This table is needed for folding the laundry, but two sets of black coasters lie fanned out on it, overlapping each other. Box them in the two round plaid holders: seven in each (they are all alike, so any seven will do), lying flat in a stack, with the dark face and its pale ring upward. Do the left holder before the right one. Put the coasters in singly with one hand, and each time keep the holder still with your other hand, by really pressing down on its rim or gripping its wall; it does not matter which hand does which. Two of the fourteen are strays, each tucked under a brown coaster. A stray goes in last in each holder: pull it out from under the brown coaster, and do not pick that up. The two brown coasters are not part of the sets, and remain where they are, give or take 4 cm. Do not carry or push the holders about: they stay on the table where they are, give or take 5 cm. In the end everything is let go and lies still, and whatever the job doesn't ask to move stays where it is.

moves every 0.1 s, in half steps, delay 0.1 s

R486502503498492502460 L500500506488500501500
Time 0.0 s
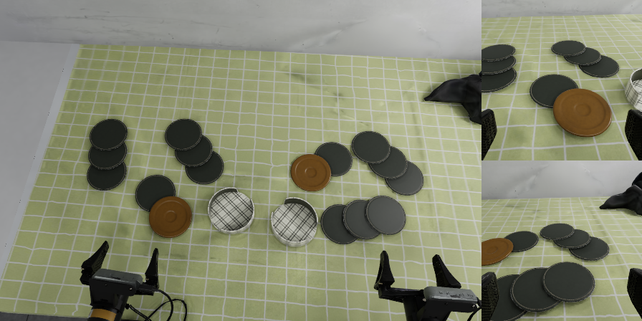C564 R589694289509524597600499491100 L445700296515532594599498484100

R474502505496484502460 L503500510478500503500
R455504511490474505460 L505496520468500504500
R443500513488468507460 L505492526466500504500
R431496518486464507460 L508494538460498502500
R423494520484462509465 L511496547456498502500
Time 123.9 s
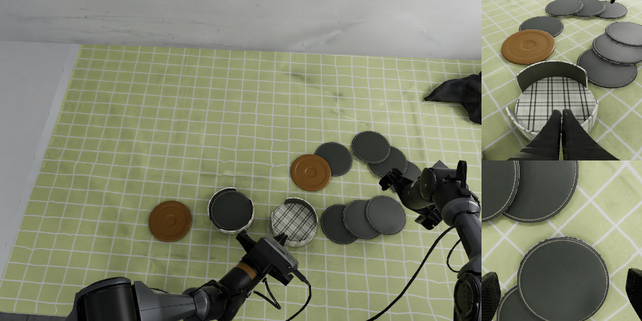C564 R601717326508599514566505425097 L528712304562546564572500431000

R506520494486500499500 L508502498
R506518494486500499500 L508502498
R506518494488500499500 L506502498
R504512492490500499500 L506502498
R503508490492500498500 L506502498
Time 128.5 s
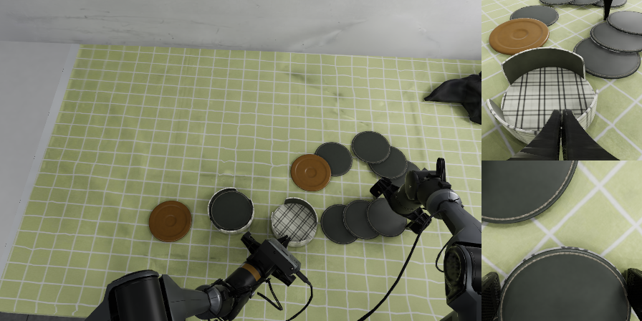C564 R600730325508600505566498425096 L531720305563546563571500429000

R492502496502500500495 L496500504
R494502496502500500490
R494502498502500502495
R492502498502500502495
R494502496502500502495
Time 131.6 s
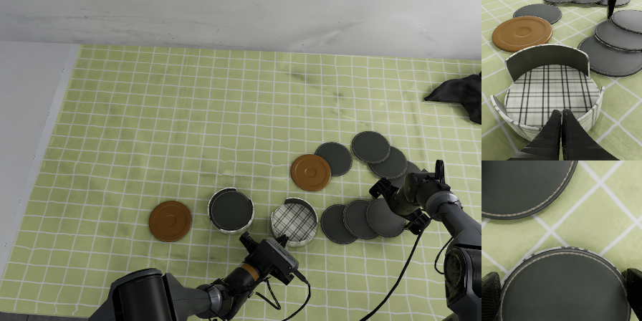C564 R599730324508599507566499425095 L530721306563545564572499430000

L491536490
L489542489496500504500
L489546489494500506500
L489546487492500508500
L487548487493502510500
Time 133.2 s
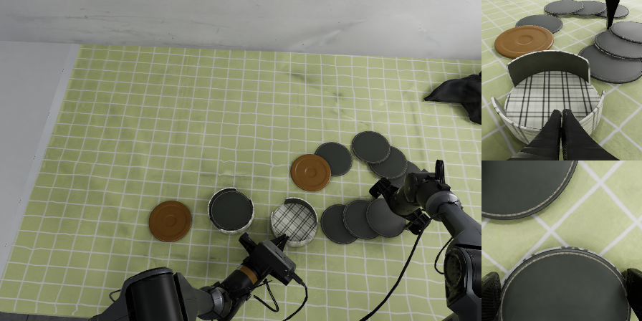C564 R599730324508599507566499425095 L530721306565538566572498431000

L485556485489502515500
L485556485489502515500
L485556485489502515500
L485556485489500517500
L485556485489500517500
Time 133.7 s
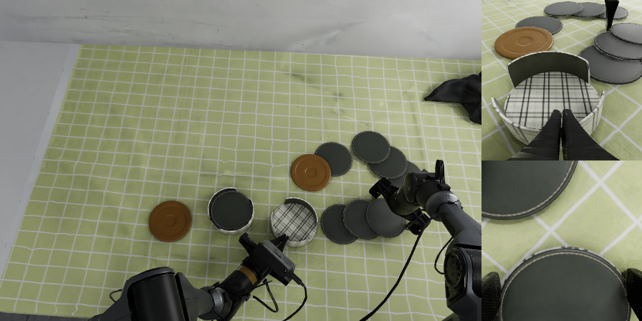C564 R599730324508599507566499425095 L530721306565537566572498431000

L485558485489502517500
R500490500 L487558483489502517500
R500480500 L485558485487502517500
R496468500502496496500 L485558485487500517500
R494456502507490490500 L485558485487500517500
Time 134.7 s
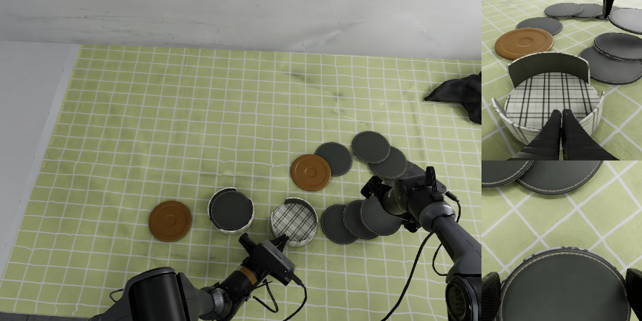C564 R592720324515597518575500434095 L530721306565536567572498431000

R442442509523466481500 L485560483487502517500
R459456510517476485500 L485560483487502517500
R453466515517476489500 L485560483487502517500
R441474515516476491500 L483562483487500517500
R433476516516474493500 L483562483487500517500
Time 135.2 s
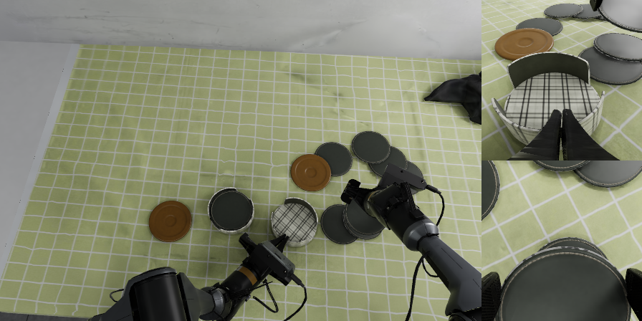C564 R579713323519593530587499451095 L530721306565536567572498431000

R427478518516472493500 L483562483487502517500
R425480518516470493500 L485562483487502517500
R423480518516472495500 L483562483485502517500
R421482520516472495500 L483562483485502517500
R419482523516472495500 L483562483485502519500
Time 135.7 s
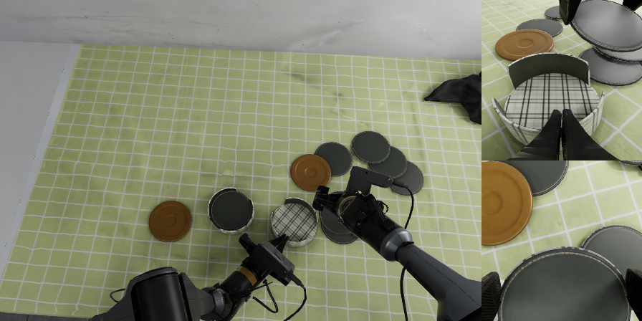C564 R562713323514591539595498470095 L530721306565535567572498431000

R421480524516472497500 L483564483485502519500
R447480523514480499500 L483564483487502519500
R455480523512484499500 L483564483485502519500
R459480522512486499500 L483564483485502519500
R459480522512486499500 L483564483485502519500
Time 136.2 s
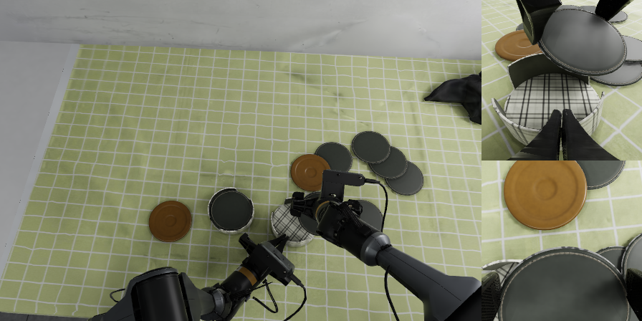C564 R550713323509589545599498485095 L530721306565535567572498431000

R463480524512488499500 L483564483485502519500
R469480524510490499500 L483564483485502519500
R479480523510492499500 L483564483485502519500
R483480521510494499500 L483564483485502519500
R483480521510494499500 L483564483485502519500
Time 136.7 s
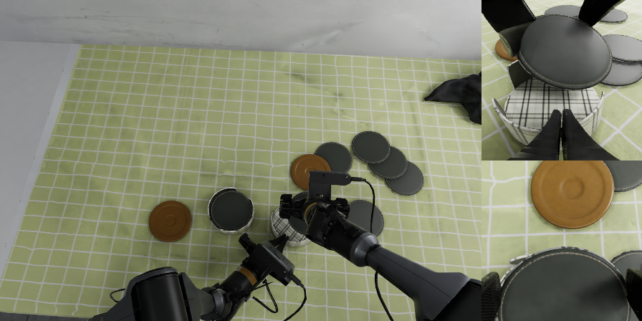C564 R544714324506588547600498491095 L530721306565535567572498431000

R481480521510494501500 L483564483485502519500
R479482523508492502500 L483566483485502519500
R479482523508492502500 L483566483485502519500
R485480521508494502500 L483566483485502519500
R489480519508496500500 L483566483485502519500
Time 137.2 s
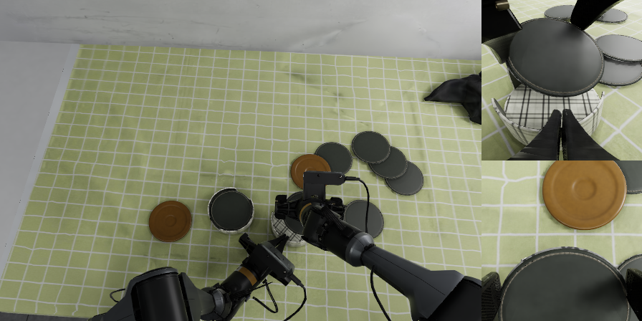C564 R541714324504588548600498494095 L530721306565535567572498431000

R493478520508496500500 L483566483485502519500
R495478520508498500500 L483566483485502519500
R497478520508498500500 L483566481485502519500
R497480520508498500500 L483566483485502519500
R499480520508498500500 L483566483485502519500
R499480520508498500500 L483566481485502519500
R497480520508498500500 L483566481485502519500
R497478520508498500500 L483568481485502519500
R497478520508498500500 L481568481485502519500
R499478520508498500500 L481568481485502519500
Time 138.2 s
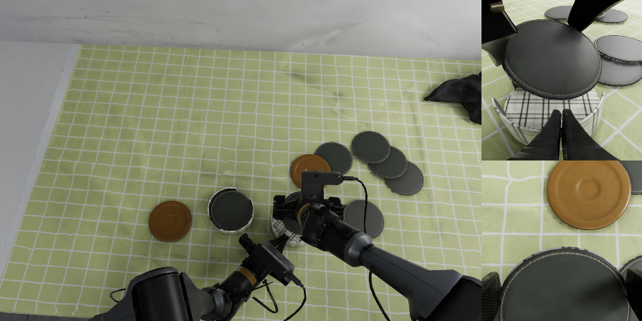C564 R540714324504588548600498495095 L530721306566535567572498431000

R497478520508498500500 L483568481485502521500
R497478520508498500500 L483568481485502521500
R497478520508498500500 L481568481485502521500
R499480520508498500500 L481568481485502521500
R499480520508498500500 L483568481485502521500
R499482516506500500500 L483568481485502521500
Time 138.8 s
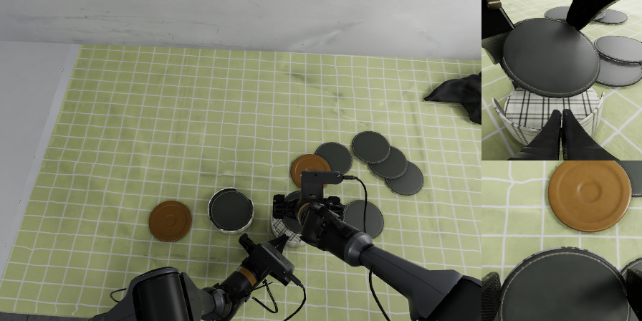C564 R540714325504587548600498495095 L530721306566534567572498431000

R499484514 L481568481485502521500
R501486514 L481568481485502521500
R503488512 L481568481485502521500
R503488512 L483568481485502521500
R503488512 L483568481485502521500
R503488512 L481568481485502521500
R503488512 L481568481485502521500
R503490510 L481568481485502521500
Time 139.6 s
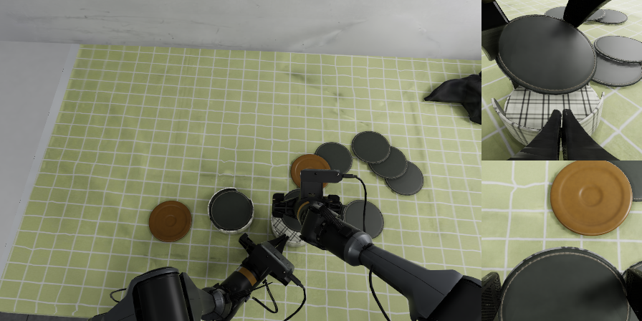C564 R539713326503587550600499496095 L530721306566534567572498431000

R502492506 L481568481485502521500
R502494504 L481568481485502521500
L481570481485502521500
L481570481485502521500
L481570481485502521500
R496508494 L481570481485502521500
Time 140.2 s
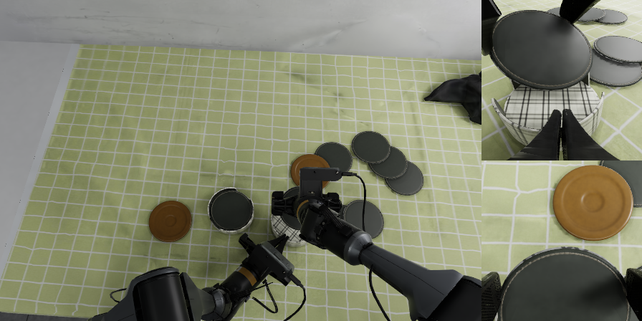C564 R539712326503586551600499496095 L530721306566534567572498431000

R489518489 L481570481485502521500
R491518488 L481570481485502521500
R493524482496500500500 L481570481485502521500
R495526480 L481570481485502521500
R493528478 L481570481483502521500
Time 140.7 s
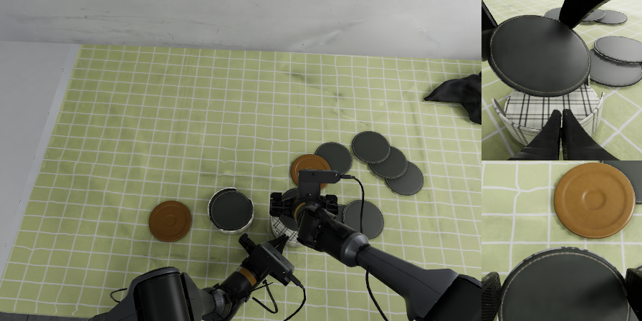C564 R538713326504586552600499495095 L530721306566534567572498431000

R493522482 L481570481483502521500
R493520482 L481570481483502521500
R493518482 L481570481483502521500
R495520480 L481570481483502521500
R495520478 L481570481483502521500
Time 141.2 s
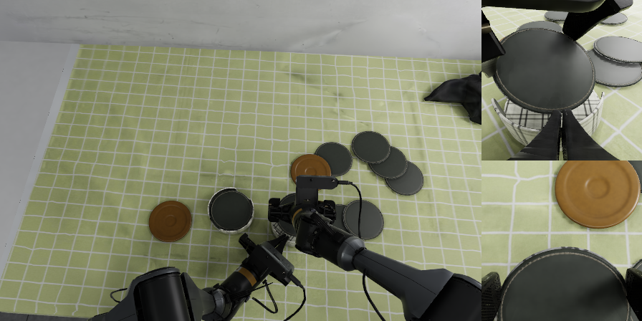C564 R537716323504586551600499495095 L530721306566534567572498431000

R497518482 L481570481483502521500
R497516486 L481570481483502521500
R497512490 L481570481483502521500
R497510490 L481570481483502521500
R497510490 L481570481483502521500
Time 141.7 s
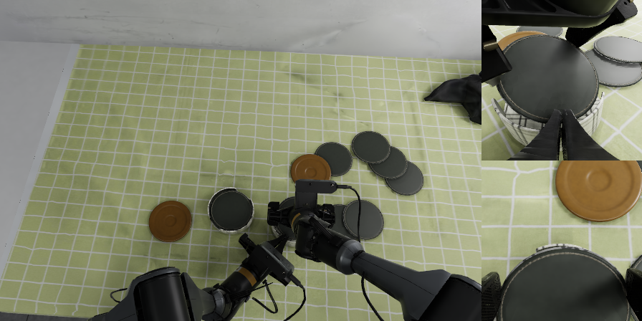C564 R537717322504586551600499495095 L530721306566534567572498431000

R498510492 L481570481483502521500
R498510492 L481570481483502521500
R498510492 L481570481483502521500
R498510492 L481570481483502521500
R498510492 L481570481483502521500
R498510492 L481570481483502521500
R500508492 L481568481483502521500
R500508494 L481570481483502521500
R500506494 L481570481483502521500
R500506494 L481568481483502521500
R500506494 L481568481483502521500
R500506494 L481570481483502521500
R500506494 L481568481483502521500
R500506494 L481568481483502521500
R500504496 L481568481483502521500
L481568481483502521500
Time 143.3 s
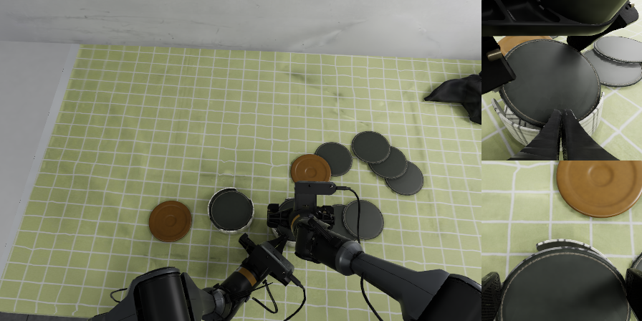C564 R537718321504586550600498495095 L530721306566534567572498431000

L481568481483502521500
L481568481483502521500
R500502500498498500514 L481568481483502521500
R500502498498498500505 L481568481483502521500
L481568481483502521500
L481568481483502521500
L481568481483502521500
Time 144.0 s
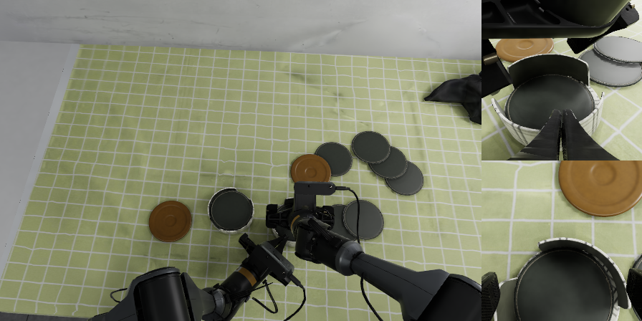C564 R536718321503586550600499496098 L530721306566534567572498431000

L481568481483502521500
R522486501496510498500 L481568481483502521500
R542470502494518500500 L481568481483502521500
R568468506490530501500 L483568481483502521500
R585470509488540501500 L481568481483502521500
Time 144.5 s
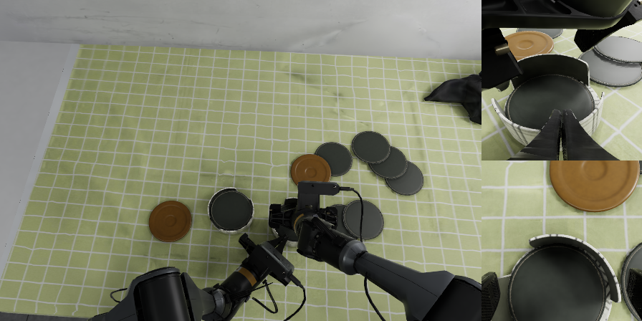C564 R540717320505588547600499491098 L530721306566534567572498431000

R593482509484544503500 L481568481483502521500
R597492507484546503500 L481568481483502521500
R597498507484548505500 L481568481483502521500
R594502505486548507500 L481568481483502521500
R592504505486548509500 L481568481483502521500
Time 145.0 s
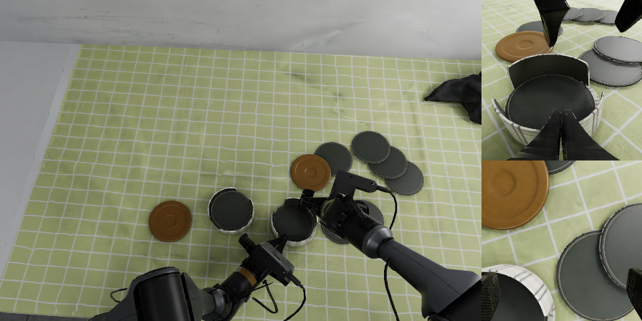C564 R559716322516593533592498461098 L530721306566534567572498431000

R592504505486548509500 L481568481483502521500
R592510505485546511500 L481568481483502521500
R592516505483544513500 L483568481483502521500
R584524501481540515500 L483568481483502521500
R576526502481534515500 L481568481483502521500
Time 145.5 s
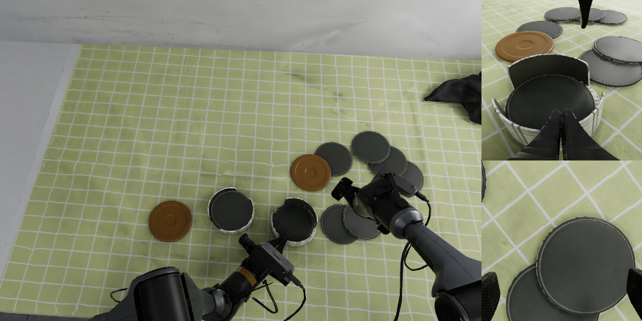C564 R578719323517597518575499433098 L530721306566534567572498431000

R556524501483526515500 L483568481483502521500
R542522502487518513500 L481568481483502521500
R522512501490510509495 L481568481483502521500
R510504501494506504495 L483568481483502521500
R504498500498502502495 L483568481483502521500
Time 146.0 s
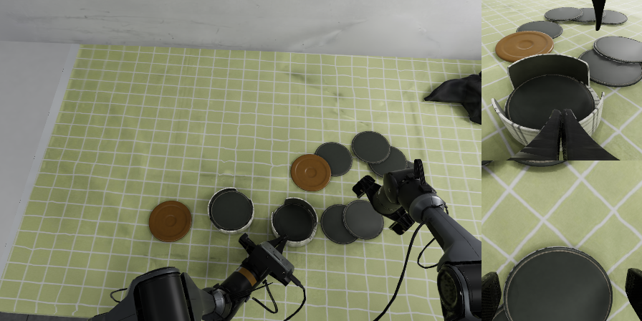C564 R587724323510599506564499423096 L530721306566534567572498431000

R502496502 L481568481483502521500
R504496502 L481568481483502521500
R504496500 L483568481483502521500
R504496502 L483568481483502521500
R502496502 L481568481483502521500
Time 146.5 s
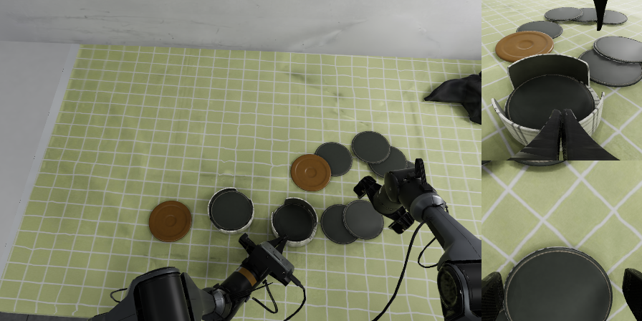C564 R588724323509599506564499423092 L530721306566534567572498431000

R502496502498502500506 L481568481483502521500
R502496502498502500506 L481568481483502521500
R502496500 L481568481483502521500
L481568481483502521500
L483568481483502521500
L481568481483502521500
L481568481483502521500
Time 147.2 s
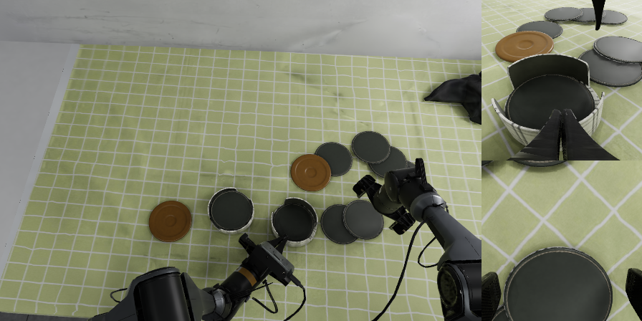C564 R587724323509599506564499423097 L530721306566534567572498431000

L481568481483502521500
L481568481483502521500
L483568481483502521500
L483568481483502521500
L481568481483502521500
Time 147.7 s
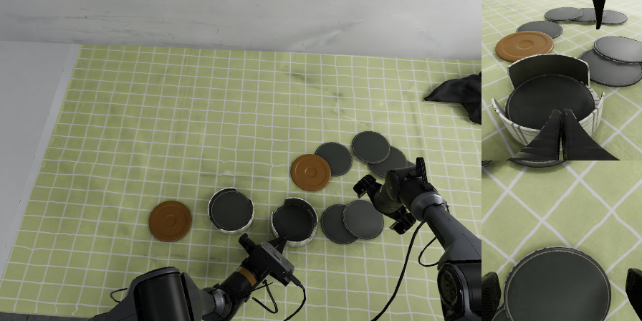C564 R588724323509599505563498423097 L530721306566534567572498431000

L481568481483502521500
L481568481483502521500
R503516510 L483568481483502521500
R505528516502500500500 L483568481483502521500
R505526516 L481568481483502521500
R503522514 L481568481483502521500
R500522508 L481568481483502521500
R496520502 L481568481483502521500
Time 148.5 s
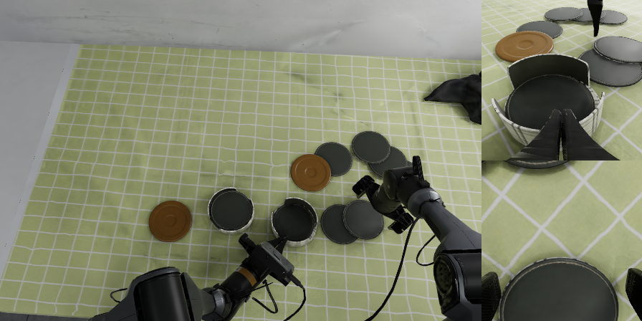C564 R588728324509600504563497422097 L530721306566534567572498431000

R494516496 L481568481483502521500
R489510491 L481568481483502521500
R487506489 L483568481483502521500
R485504491 L481568481483502521500
R485502491 L481568481483502521500
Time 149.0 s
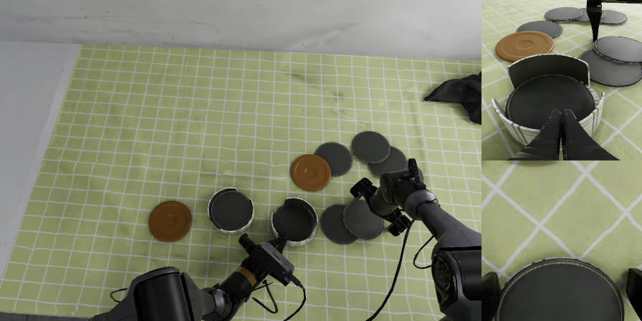C564 R587730323509600504562497422097 L530721306566534567572498431000

R485500491 L481568481483502521500
R487500491 L481568481483502521500
R487500491 L481568481483502521500
R492498494504498500495 L481568481483502521500
R494498496504498500495 L481568481483502521500
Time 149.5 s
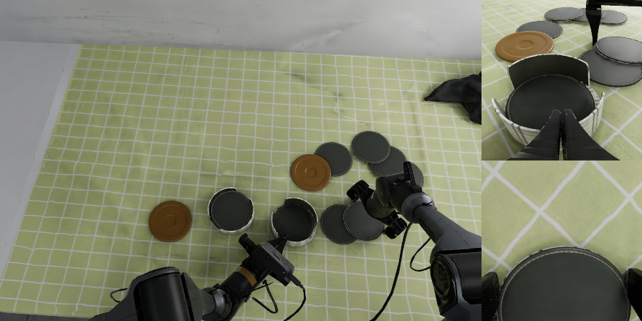C564 R585731322509600504562498422097 L530721306566534567572498431000

R496498498504498500490 L481568481483502521500
R496498498502498500495 L481568481483502521500
R496498498502498500495 L481568481483502521500
R496498498502498500495 L481568481483502521500
R496498498502498500505 L481568481483502521500
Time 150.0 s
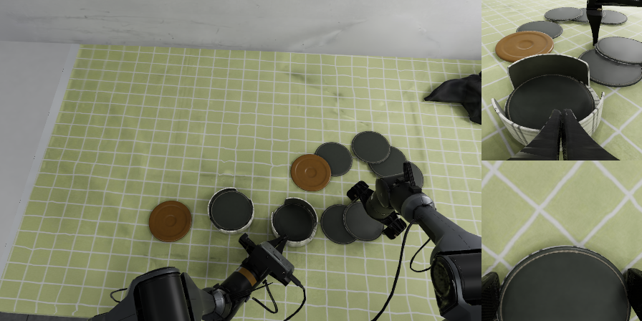C564 R585731322509600504562498422096 L530721306566534567572498431000

R496498498 L481568481483502521500
R496498498 L481568481483502521500
R496498498 L481568481483502521500
R496498498 L481568481483502521500
L481568481483502521500
L481568481483502521500
L481568481483502521500
L481568481483502521500
L481568481483502521500
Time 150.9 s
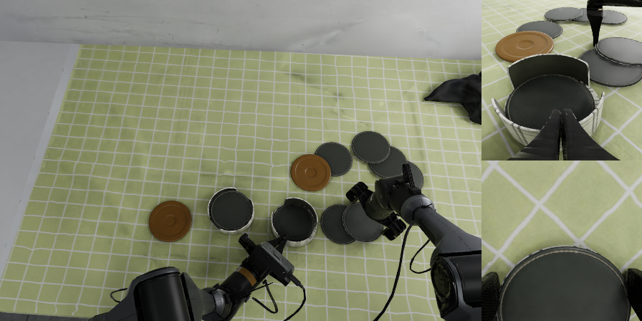C564 R585730321509600505563498422096 L530721306566534567572498431000

L481568481483502521500
L483568481483502521500
R502490500 L481568481483502521500
R502480500 L481568481483502521500
R498470500504496496500 L481568481483502521500
R496462500508492492500 L481568481483502521500
R490450501511484485500 L481568481483502521500
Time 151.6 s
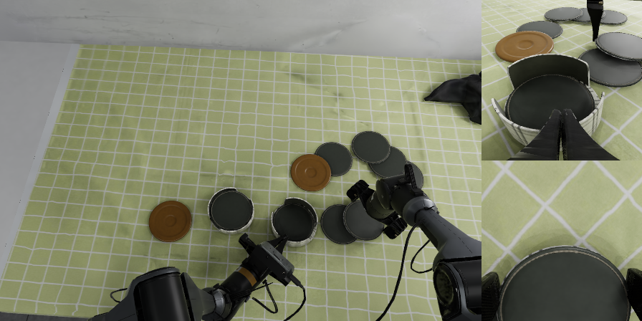C564 R584727322509599508564500423096 L530721306566534567572498431000

R488442499513480481500 L481568481483502521500
R478440497515474479500 L481568481483502521500
R468440498517470479500 L481568481483502521500
R454450499517466481500 L481568481483502521500
R444458501517466481500 L481568481483502521500
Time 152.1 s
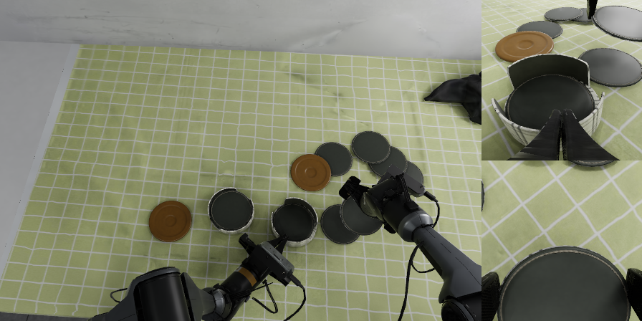C564 R578715323518595524578501437096 L530721306566534567572498431000

R432474504515466485500 L481568481483502521500
R426484504511466489500 L481568481483502521500
R442492503508474492500 L481568481483502521500
R440496505508474494500 L481568481483502521500
R428498510508472496500 L481568481483502521500
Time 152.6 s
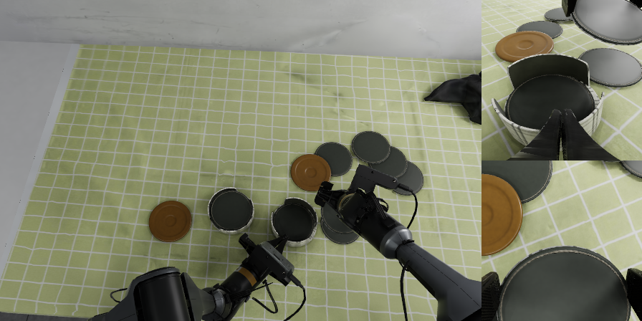C564 R564710323518591537591499458096 L530721306566534567572498431000

R433500512508474496500 L481568481483502521500
R427502514508472498500 L481568481483502521500
R421502516510470497500 L481568481483502521500
R429502516508474498500 L481568481483502521500
R429504514508474500500 L481568481483502521500
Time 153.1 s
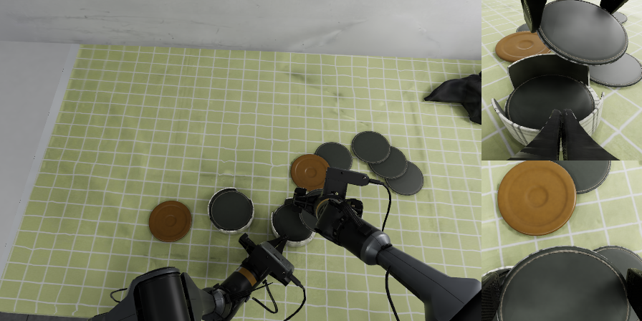C564 R550711324512588545598498478096 L530721306566534567572498431000

R429506514508474500500 L481568481483502521500
R447506513506482500500 L481568481483502521500
R455508513504486500500 L481568481483502521500
R461510512502488500500 L481568481483502521500
R470516504502490500500 L481568481483502521500
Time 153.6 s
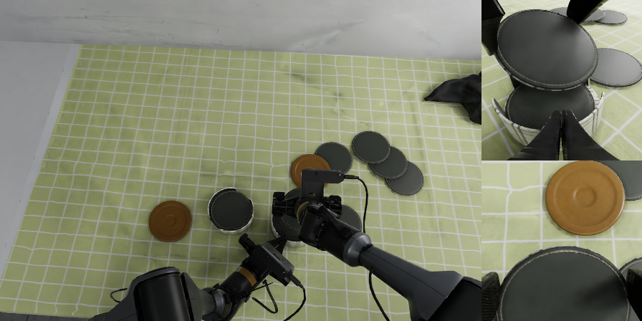C564 R540712325506587550600498492096 L530721306566534567572498431000

R482522495 L481568481483502521500
R491524490 L481568481483502521500
R497526486 L481568481483502521500
R499524486 L481568481483502521500
R500516492 L481568481483502521500
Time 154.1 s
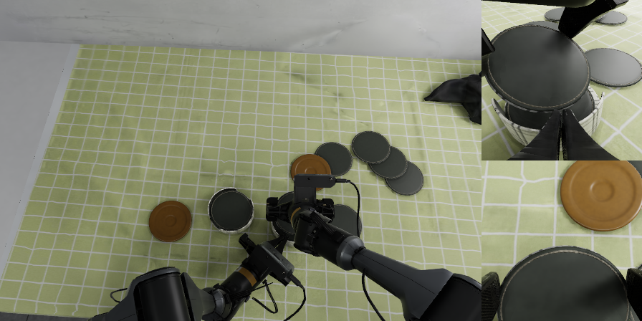C564 R536715324503586551600498497096 L530721306566534567572498431000

R500514492 L481568481483502521500
R501514490 L481568481483502521500
R501516486 L481568481483502521500
R501516488 L481568481483502521500
R500510494 L481568481483502521500
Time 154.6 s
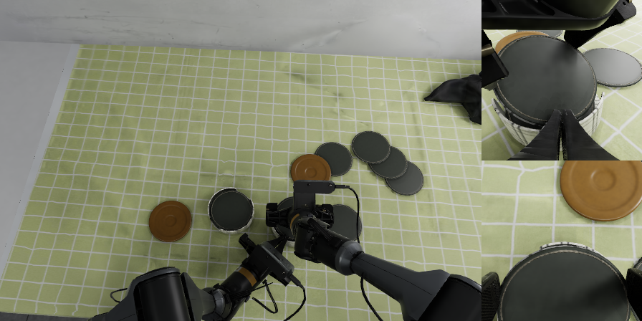C564 R536717321503586551600498497096 L530721306566534567572498431000

R500506498 L481568481483502521500
R500504500 L481568481483502521500
R500504500 L481568481483502521500
R500504500 L481570481483502521500
R500504500 L481570481483502521500
R502504500 L481568481483502521500
R502504500 L481568481483502521500
R502504500 L481568481483502521500
R502504500 L481570481483502521500
R502504502 L481570481483502521500
R502504500 L481568481483502521500
R502504500 L481570481483502521500
L481570481483502521500
L481568481483502521500
L481568481483502521500
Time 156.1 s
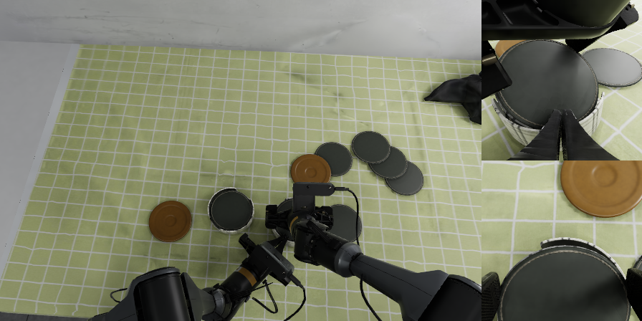C564 R536718321503586551600498496096 L530721306566534567572498431000

L481570481483502521500
L481570481483502521500
L481568481483502521500
L481570481483502521500
L481570481483502521500
R500500500500502500514 L481570481483502521500
L481570481483502521500
L481570481483502521500
L481568481483502521500
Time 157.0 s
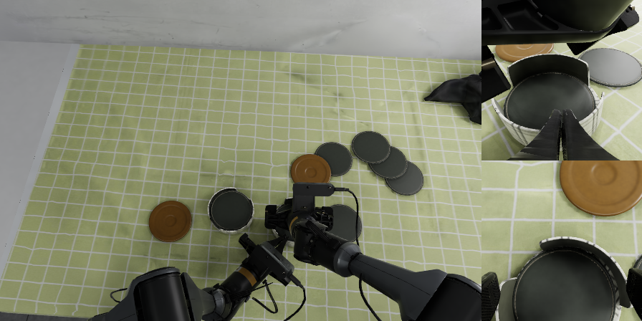C564 R536718321504586551600498496098 L530721306566534567572498431000

L481568481483502521500
L481570481483502521500
R512478501498504500500 L481570481483502521500
R526458503494508500500 L481570481483502521500
R550452503488518501500 L481570481483502521500
R570454504484528503500 L481568481483502521500
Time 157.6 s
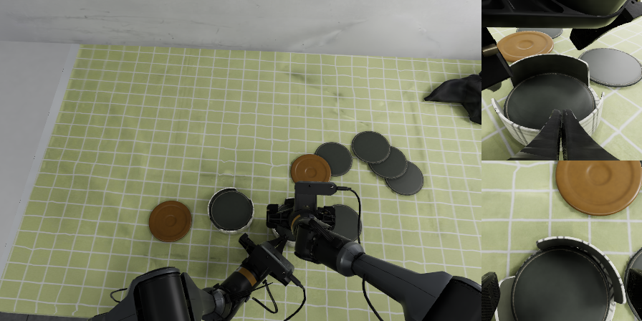C564 R538716320505587549600498494098 L530721306566534567572498431000

R582474503482534503500 L481568481483502521500
R582490501480536505500 L481570481483502521500
R582504501480538507500 L481570481483502521500
R580512502478538507500 L481570481483502521500
R578520502478536509500 L481570481483502521500
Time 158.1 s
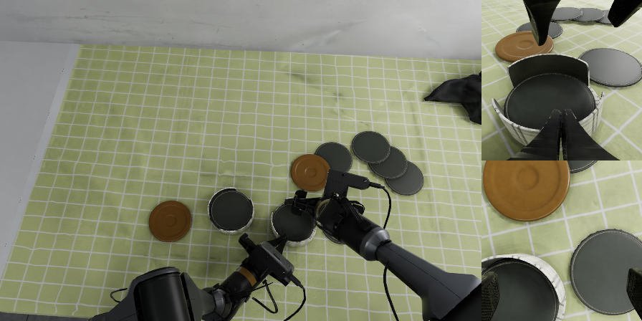C564 R554714321513593534595498469098 L530721306566534567572498431000

R578530502477534511500 L481570481483502521500
R570540500477528511500 L481570481483502521500
R562544501479524513500 L481570481483502521500
R546540501483516511500 L481570481483502521500
R534536502487512511500 L481570481483502521500
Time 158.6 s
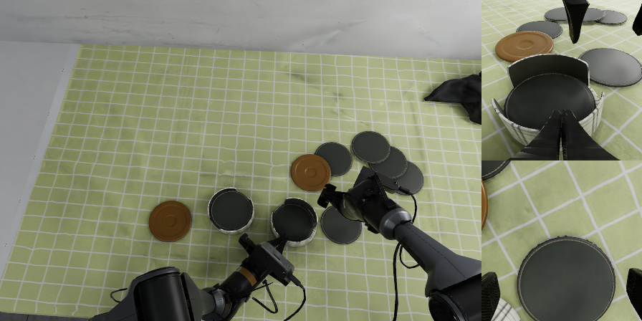C564 R568720321513598517587497450098 L530721306566534567572498431000

R518520505492506508495 L481568481483502521500
R506508508498502506495 L481568481483502521500
R500500508500500504495 L481570481483502521500
R498496508 L481570481483502521500
R498496508 L481570481483502521500
